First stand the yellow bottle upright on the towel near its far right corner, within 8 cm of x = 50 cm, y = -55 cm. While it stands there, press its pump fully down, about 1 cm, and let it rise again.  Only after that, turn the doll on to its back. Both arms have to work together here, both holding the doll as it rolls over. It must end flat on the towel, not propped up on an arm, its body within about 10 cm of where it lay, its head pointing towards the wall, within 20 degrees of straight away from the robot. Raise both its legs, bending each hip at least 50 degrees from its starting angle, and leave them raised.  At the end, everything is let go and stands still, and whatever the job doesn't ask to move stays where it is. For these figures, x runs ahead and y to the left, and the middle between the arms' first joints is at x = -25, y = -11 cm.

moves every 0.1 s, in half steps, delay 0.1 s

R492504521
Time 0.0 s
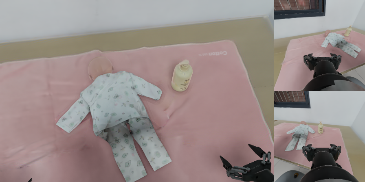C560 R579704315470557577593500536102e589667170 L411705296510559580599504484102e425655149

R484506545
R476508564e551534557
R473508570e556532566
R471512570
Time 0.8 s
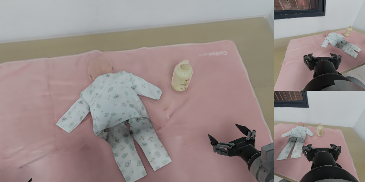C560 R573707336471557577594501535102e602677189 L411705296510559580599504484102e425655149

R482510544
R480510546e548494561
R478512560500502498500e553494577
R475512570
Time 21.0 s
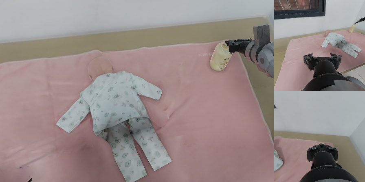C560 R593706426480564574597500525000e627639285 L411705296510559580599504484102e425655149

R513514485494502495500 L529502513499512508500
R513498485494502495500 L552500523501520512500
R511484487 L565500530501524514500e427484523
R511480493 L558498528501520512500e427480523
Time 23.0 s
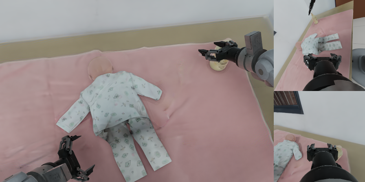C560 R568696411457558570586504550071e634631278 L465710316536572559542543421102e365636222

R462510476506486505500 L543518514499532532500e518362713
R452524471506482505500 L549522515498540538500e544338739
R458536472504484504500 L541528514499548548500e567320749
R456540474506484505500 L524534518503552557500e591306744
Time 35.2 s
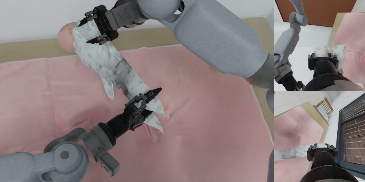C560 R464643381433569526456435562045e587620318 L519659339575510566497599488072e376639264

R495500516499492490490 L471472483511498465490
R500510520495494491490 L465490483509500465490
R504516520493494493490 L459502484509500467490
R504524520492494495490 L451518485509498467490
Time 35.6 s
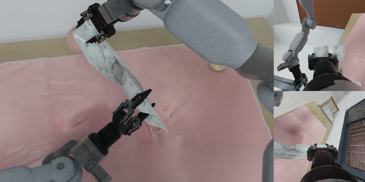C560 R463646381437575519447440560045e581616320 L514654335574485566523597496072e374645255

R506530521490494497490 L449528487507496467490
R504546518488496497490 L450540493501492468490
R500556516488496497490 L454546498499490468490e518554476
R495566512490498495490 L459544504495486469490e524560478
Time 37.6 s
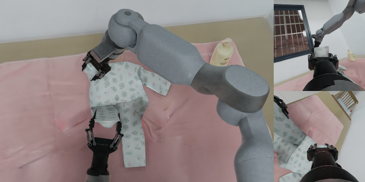C560 R457702382449586504434458563045e562632321 L479689341512470595597524496072e391679235

R498522496 L477520508495496491490
R500520498500498496490 L479518506497498494490
R500514498 L481514506496498496490
R500512498 L483512506496498496490e502504482
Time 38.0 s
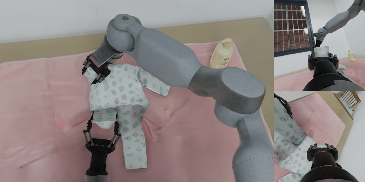C560 R456706381451587504433459562045e561634320 L477693342509473596598518496072e391680234

R502512498 L485512507e504506480
R500512496 L484512504496496496490
R500512498500498496490 L484512504496496496490
R500510498 L485510505
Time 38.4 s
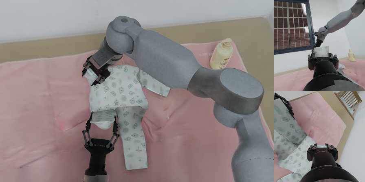C560 R456708381451587504432460562045e561634320 L476695343508475597599515496072e392681232

R502506500 L490506503
R502504500 L490504503
L490504503
L490504503
L492504503
L492504503
L492504503
L494502503
L494502503
L494502501
R502500500500502500531 L494502501
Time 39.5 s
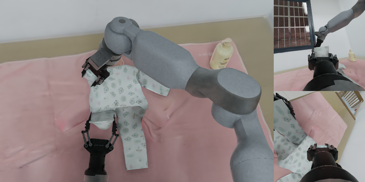C560 R456709380452588503431460561045e560634320 L475695343507476597599513496072e392681231

R502500500500502500531 L494502501
R502500502500500500527 L494502501
R498498500500500502510
R496498500
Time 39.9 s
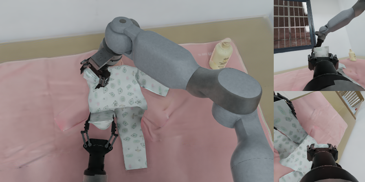C560 R457709381453588504431461561074e560634320 L474696343507476597599514497072e392681231

R496498498
hold
hold
R506482499
R514464497
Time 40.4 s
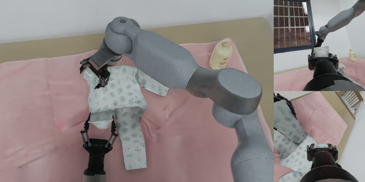C560 R457709380452588503432460562074e561634320 L474696343506476597599514497072e392681231

R526428500
R534402499
R543406490500502504500
R546424478495506506500
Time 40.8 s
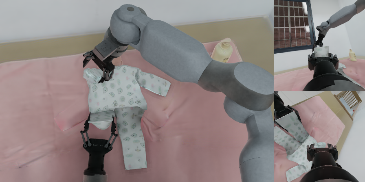C560 R462695380452588503433461562074e568629321 L474696343506476597599514497072e392681231

R552468461491512509500
R547496450489514515500
R545518446487512515500
R543518446487512513460
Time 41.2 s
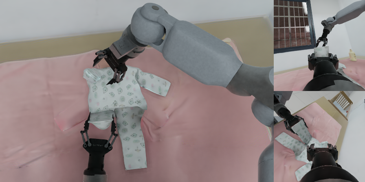C560 R472689373445584502442460571074e584630317 L474696343506476597599514497072e392681231

R543516444487514515460
R543520446487514515460
R545522444485516515460
R546520442485516515466
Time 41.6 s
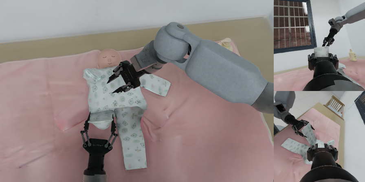C560 R481693363437578500454462580028e600637309 L474696343506476597599514497072e392681231

R547520444487514515479e568544438
R543526446487514513500e560544435
R539534445485514515500
R537536447487514515500
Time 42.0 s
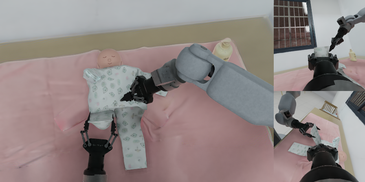C560 R490697352429571500467467588000e613645297 L474696343506476597599514497072e392681231

R537544451487514513500
R533548451487514513500
R535554451487514513500
R523536466491508507500
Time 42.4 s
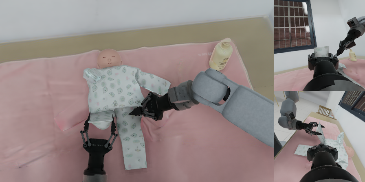C560 R497706343422563502480472594000e623649285 L474696343506476597599514497072e392681231

R523536466491508507500
R524540462489510511500
R537558451485514511500
R523538468491508507500e518514458
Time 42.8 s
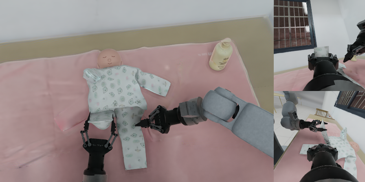C560 R501712338419559504488477597000e628651277 L474696343506476597599514497072e392681231

R523538464491508507500e516514457
R523540464491512511500
R535556451485514511500
R523538466489508507500
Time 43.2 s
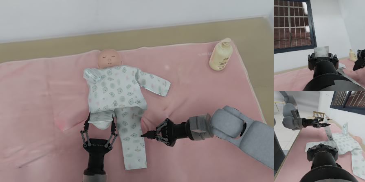C560 R507721330415552507498484599000e632652267 L474696343506476597599514497072e392681231

R525540470491510507500
R529544467491512511500
R539560453485514511500
R527544468489510507500
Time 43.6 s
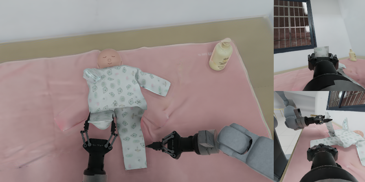C560 R511729323412546510507491599000e634653261 L474696343506476597599514497072e392681231

R517546471491508507500
R511554469489512509500
R509546473491508505500
R485534489e485532493
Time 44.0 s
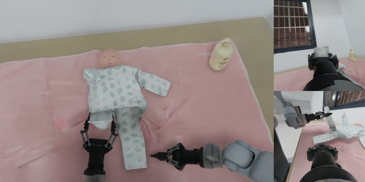C560 R515738317410542514514498599000e635655257 L474696343506476597599514497072e392681231

R463530507e474546502
R451526503
R453516508
R459488506500500502500
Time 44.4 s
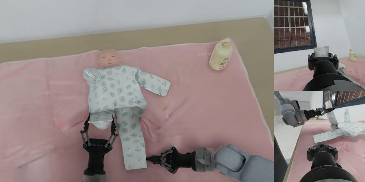C560 R508743317410541514515499599000e631661257 L474696343506476597599514497072e392681231

R463464505500500504500
R471430505501500508500
R473404508503498512500
R482398516503498512500
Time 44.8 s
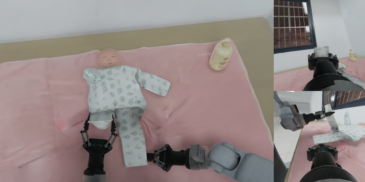C560 R503736318409539514515500599000e630661258 L474696343506476597599514497072e392681231

R486398525503498512500e511488493
R490402537505500513500e504494496
R491406547505502513500
R493418556503500510500
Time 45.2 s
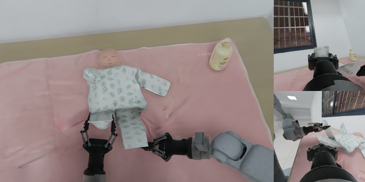C560 R501717323406531514515500599000e632659258 L474696343506476597599514497072e392681231

R492420566505500511500
R493442558503500508500
R496462542503500506500
R498482524
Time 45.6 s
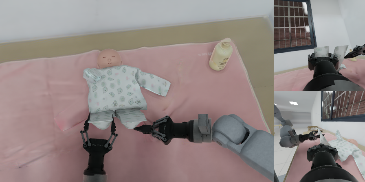C560 R500705333404526514514500599000e631658261 L474696343506476597599514497072e392681231

R499492512
R497496506
R498496504
R498496504
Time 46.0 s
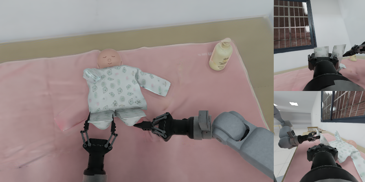C560 R500703335404525514514499599000e631659262 L474696343506476597599514497072e392681231

R500498504
R500498502
hold
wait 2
L500500500500500500520
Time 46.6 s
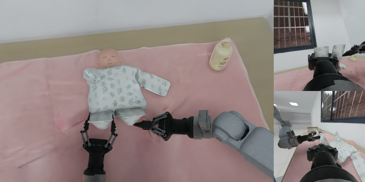C560 R500703335404524514515499599000e631659262 L474696343506476597599514497072e392681231

L500500500500500500520
L500500500500500500517
L500502502500500500505
hold
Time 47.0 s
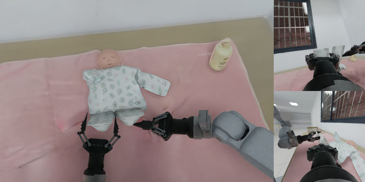C560 R500703335404524514515499599000e631659262 L474695343506476597599514497091e392680231

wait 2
R509498491 L498502496498502500500
R518496482 L499502490498504500500
R535492465 L498502476500510500500
R549486452 L499504466500514500500
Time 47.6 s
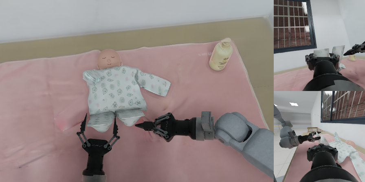C560 R502702333404524515515499599000e633656260 L474695342509476597599514495091e390679231

R535492465 L496504476500508500500
R536484475 L492492475496508500500
R542470476 L487486469494512501500
R544474480 L487486471496512502500
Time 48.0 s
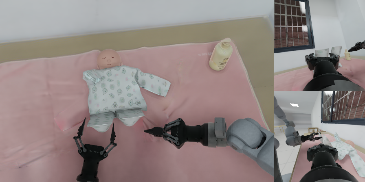C560 R510697327404524515515499599000e638648254 L472695337516477596598514487091e384673229

R544468480 L481474470492514501500
R552456481 L471464465486518501500
R545464488498500498540 L475460469490514501500e448416473
R531478489498500498540 L488466477494510499500e470442479
